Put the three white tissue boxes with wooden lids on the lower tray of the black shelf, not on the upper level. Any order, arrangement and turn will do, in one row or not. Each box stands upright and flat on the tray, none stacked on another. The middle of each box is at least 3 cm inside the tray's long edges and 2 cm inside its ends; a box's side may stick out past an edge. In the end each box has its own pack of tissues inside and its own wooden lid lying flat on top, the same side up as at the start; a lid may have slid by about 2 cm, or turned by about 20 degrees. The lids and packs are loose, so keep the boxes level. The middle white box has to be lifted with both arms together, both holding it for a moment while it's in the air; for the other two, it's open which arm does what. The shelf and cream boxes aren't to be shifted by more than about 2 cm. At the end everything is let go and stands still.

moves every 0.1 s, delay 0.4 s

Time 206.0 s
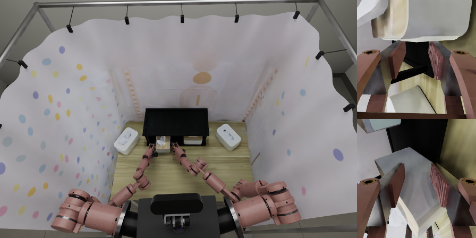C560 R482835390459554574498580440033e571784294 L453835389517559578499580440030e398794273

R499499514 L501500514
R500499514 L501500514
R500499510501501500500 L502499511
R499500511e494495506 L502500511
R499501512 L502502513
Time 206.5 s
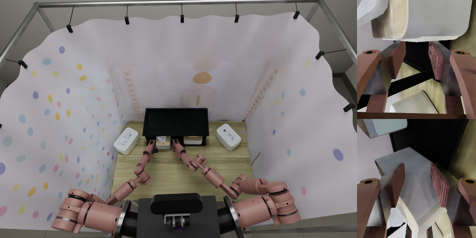C560 R482835397460554574499580440033e570782300 L453835396518559578499580440030e399793279

R500500513 L502501513
R500502512 L501502512
R500504511 L502505511
R499504506 L501505506
R499504502 L501504501
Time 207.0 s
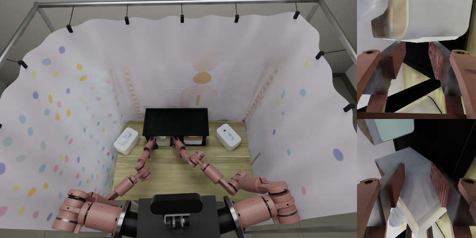C560 R482836404460554574498580440033e568779304 L453836403518559578499580440030e399792285

R499502500 L501502500
hold
R502499500 L498500500
R506499500 L494500500
R507499499 L493501499
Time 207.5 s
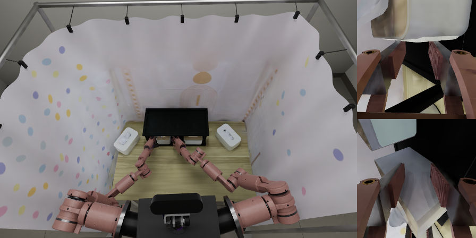C560 R482838407460554574498581441033e567778307 L453838406518559579499580440030e400791287

R508500498 L493500499
R505496494 L494497494
R502492489 L497493489
R500485477 L497485477
R499479468 L496479467
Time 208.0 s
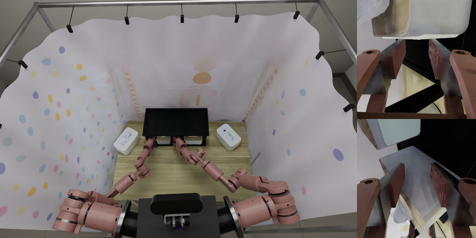C560 R483836406459553575497581441033e570780305 L452838406519559578499580440030e398792286

R498476463500500500508 L497477463500499500510
R498474461500500500508 L497476461500499500510
R499476463500499500532 L497477462499500500533
R500478466500499500528e498504469 L497479466499500500528
R500481474500500501533e496502474 L498482475500500499532
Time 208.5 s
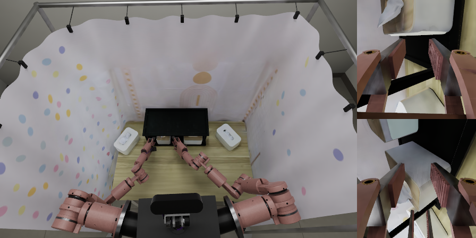C560 R484828393460553575498581441035e573784296 L450828392518559579499580441033e396793277

R500485481499501501519 L497486481500501500518
R501493490499500500511 L498493490500501500511
R499497498 L500499498
hold
hold
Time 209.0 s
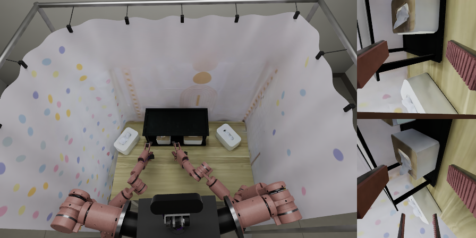C560 R485817377460553574498581441079e574787284 L449817377519559579499580440079e397794265

hold
hold
hold
hold
hold
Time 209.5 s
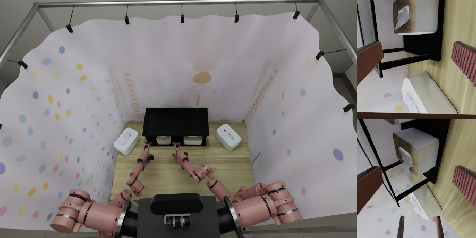C560 R485815376459553574498581441080e574787283 L449816376519559579499580440080e397794264

hold
hold
hold
hold
hold
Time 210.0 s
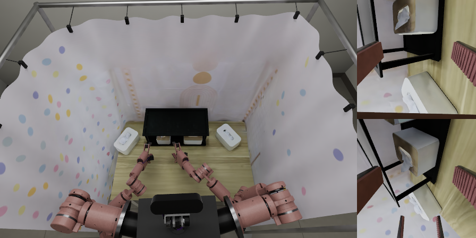C560 R485815376459553574498581441080e574787283 L449816376519559579499580440080e397794264

hold
hold
hold
hold
hold
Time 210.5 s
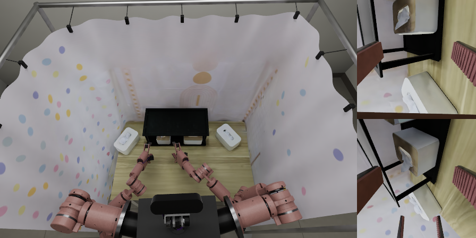C560 R485815376459553574498581441080e574787283 L449816376519559579499580440080e397794264

done
